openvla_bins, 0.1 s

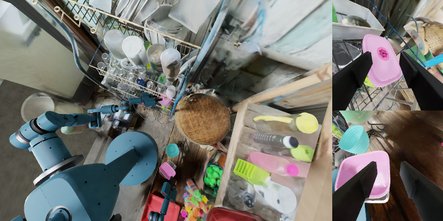R 64 640 1051, 33 -48 81, 64 74 18, 38. L -55 -115 1003, 89 -17 43, 42 67 -61, 46. Camera 1256, 0 -15 -99

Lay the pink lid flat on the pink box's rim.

128 128 128 128 128 128 135 127 117 135 99 128 114 164
